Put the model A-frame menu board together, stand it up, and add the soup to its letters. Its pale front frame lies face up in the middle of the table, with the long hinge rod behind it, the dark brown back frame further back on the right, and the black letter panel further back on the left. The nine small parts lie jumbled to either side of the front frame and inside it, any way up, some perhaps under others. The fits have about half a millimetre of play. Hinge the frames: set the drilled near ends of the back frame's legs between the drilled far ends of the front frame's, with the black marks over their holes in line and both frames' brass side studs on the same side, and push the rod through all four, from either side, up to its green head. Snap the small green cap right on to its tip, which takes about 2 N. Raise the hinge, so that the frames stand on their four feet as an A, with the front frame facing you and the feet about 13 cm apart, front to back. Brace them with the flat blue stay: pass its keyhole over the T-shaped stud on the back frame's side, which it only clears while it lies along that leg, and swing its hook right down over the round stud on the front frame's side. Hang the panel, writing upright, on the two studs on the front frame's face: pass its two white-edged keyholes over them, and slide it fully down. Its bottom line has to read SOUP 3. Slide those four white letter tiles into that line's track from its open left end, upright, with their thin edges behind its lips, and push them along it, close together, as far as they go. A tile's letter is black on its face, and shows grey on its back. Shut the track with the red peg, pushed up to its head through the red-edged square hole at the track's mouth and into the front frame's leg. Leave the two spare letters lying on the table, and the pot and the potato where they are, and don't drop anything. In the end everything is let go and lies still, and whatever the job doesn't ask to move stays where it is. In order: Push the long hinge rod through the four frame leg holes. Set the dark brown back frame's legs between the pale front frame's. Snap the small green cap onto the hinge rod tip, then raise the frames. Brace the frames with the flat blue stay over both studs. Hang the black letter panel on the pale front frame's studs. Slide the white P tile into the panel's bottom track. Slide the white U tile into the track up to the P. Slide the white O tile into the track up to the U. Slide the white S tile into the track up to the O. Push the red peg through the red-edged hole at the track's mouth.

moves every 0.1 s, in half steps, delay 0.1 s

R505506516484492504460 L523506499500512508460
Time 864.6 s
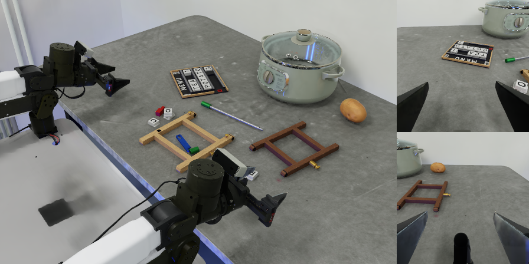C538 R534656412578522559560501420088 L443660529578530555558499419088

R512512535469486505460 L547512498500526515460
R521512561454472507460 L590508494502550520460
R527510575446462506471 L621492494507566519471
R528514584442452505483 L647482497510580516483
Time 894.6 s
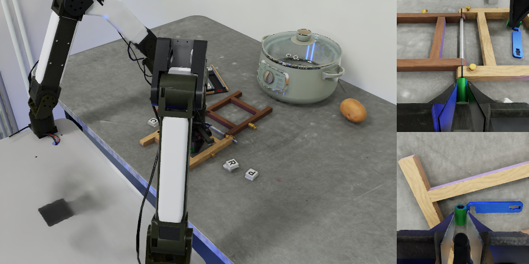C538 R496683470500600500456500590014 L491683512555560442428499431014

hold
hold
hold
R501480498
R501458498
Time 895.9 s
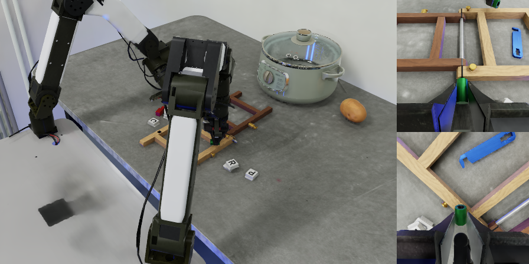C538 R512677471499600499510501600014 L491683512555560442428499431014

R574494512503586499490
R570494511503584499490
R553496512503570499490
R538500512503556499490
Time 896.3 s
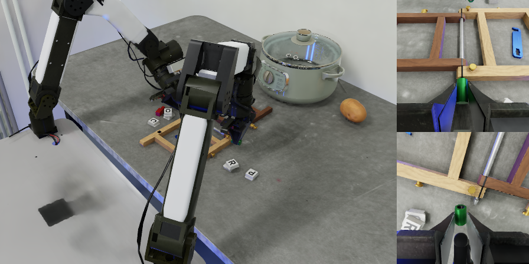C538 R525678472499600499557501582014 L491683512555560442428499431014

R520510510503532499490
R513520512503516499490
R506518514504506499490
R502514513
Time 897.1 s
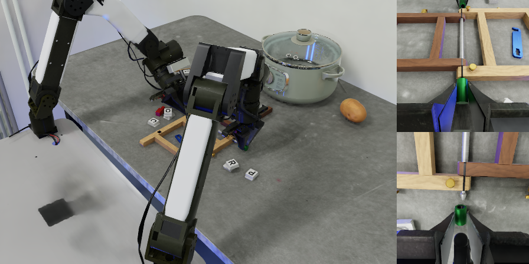C538 R528683473499600498572502569014 L491683512555560442428499431014

R501500511
R501500511
R501500511
R501500509
R501500509
R500500508
R500500508
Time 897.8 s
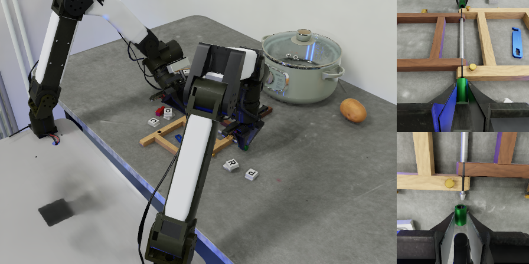C538 R528683473499600498572502569014 L491683512555560442428499431014

R500500506
hold
hold
hold
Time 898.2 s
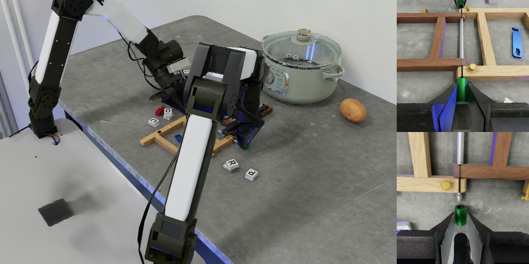C538 R529683474500600499572501569014 L491683512555560442428499431014

R496500501
R491498501498502499490
R491498501
R492498500
R495498496
R497498495
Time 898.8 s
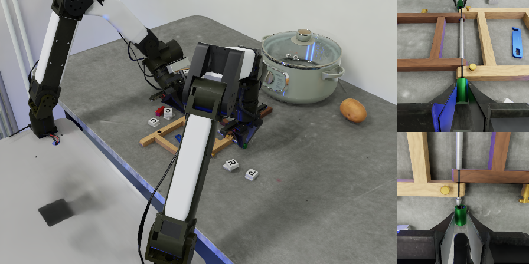C538 R528683475500600500573500568014 L491683512555560442428499431014

R492498498
R489498501
R486498504
R486498506
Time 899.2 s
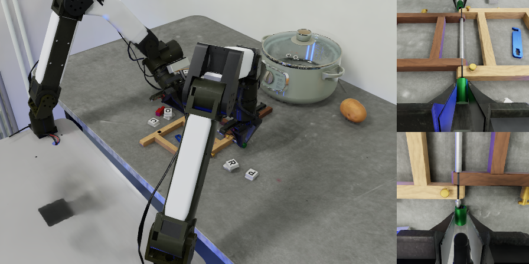C538 R528683475501600499573500568014 L491683512555560442428499431014

R482498509501500503490 L503500499
R479498512503498505490 L505500497
R476498516505498506490 L504500499
R473496521506498508490 L505500497
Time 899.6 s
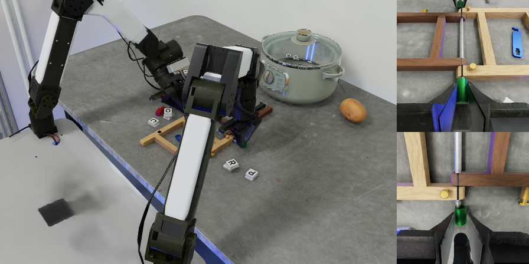C538 R527683476502600498574500568014 L491683512555560442428499430014

R470496524508496509490 L505500497
R466496529510496509490 L505500497
R463496532512496510490 L505500497
R460496536513496512490 L505500497
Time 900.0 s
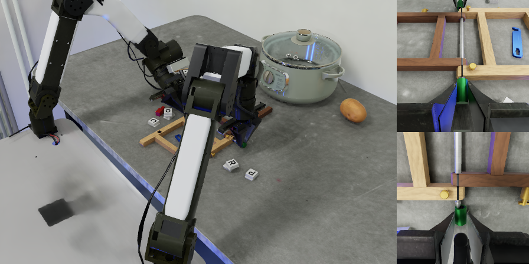C538 R527683476503600497574500568014 L491683512555560442428499430013

R457496537514496515490 L507500498
R457494539514494515490 L505500497
R457494537514494515490 L505500497
R457496537516494515490 L507500498
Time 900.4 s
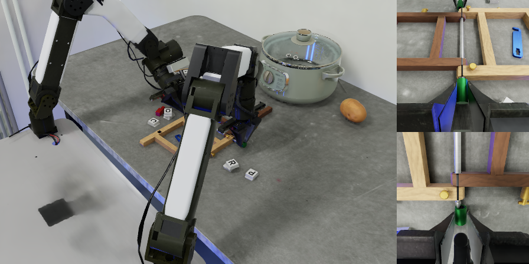C538 R528683476503600497574500567014 L491683512555560443429499430013

R461496532513496512490 L505500497
R465496527511496512490 L505500497
R468498522509496511490 L505500497
R469498520507496511490 L505500497
R471498518508498509490 L505500497
R475498513506498508490 L505500497
R475498513506498508490 L505500497
R475500513504498508490 L505500497
R475500513504498508490 L505500497
R475498513504496508490 L505500497
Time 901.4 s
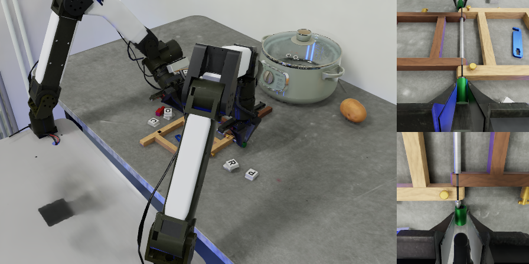C538 R527683476503600497574500567014 L491683512555560443429499430013

R475498513506496508490 L505500497
R475500513506496508490 L505500497
R477500512506496508490 L505500497
R477500512504496508490 L505500497
R477500512503496509490 L505500497
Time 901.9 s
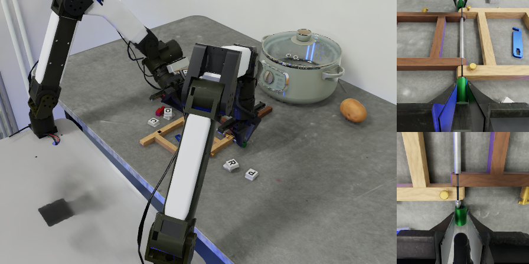C538 R527683476504600497574499567014 L491683512555560443429499430013

R477498512503496509490 L505500497
R476498511506498508490 L505500497
R476498511506498508490 L505500497
R477500512506496508490 L505500497
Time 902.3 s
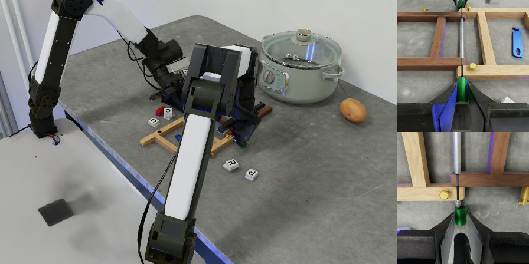C538 R527683476504600497574500567014 L491683512555560443429499430013

R477500512503496509490 L505500497
R477500512503496509490 L505500497
R481498507504496508490 L505500497
R487498502506496508490 L505500497
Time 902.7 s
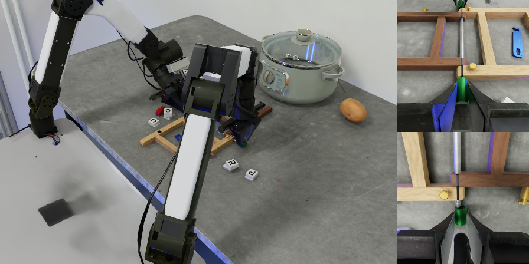C538 R527683476504600496574500567014 L491683512555560443429499430013

R490500497504496508490 L505500497
R494498494503496509490 L505500497
R494498494501498509490 L505500497
R497498489500498506490 L505500497
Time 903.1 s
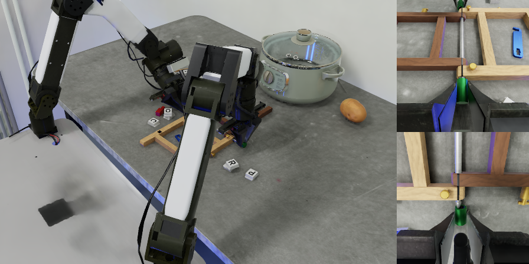C538 R528683476502600499573499568014 L491683512555560443429499430013

R503498484 L505500497
R503498484 L505500497
R503498482
R506498481
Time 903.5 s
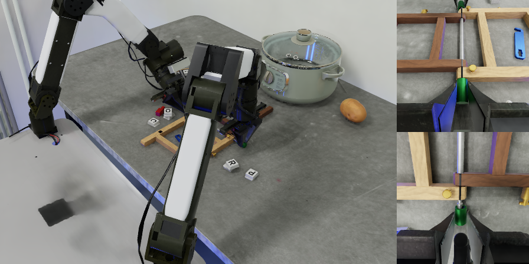C538 R528683476501600501573499568014 L492683512556561443429500430013

R505498483
R505498483
R507498483
R507498485
